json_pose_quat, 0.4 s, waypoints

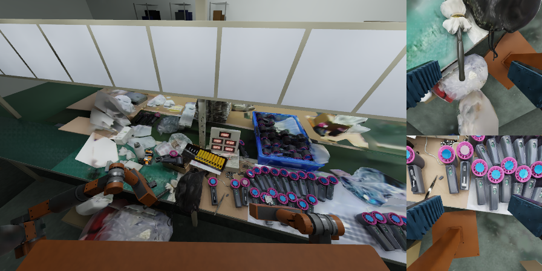R 312 -265 161, 47 -3 -88, -7 -100 0, 88. L 377 259 135, 13 -16 -98, -75 -66 0, 88. Base. Camera 57 -1 821, 75 1 -66, 1 -100 0
{"right": {"position": [0.312, -0.265, 0.161], "rotation": [0.007, 0.970, -0.037, 0.242], "gripper": 0.088}, "left": {"position": [0.377, 0.259, 0.135], "rotation": [0.045, 0.907, -0.408, 0.094], "gripper": 0.088}, "base": [0.000, 0.000, 0.000]}

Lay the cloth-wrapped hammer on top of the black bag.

{"right": {"rotation": [0.007, 0.970, -0.036, 0.242]}, "base": [0.018, -0.005, 0.008]}
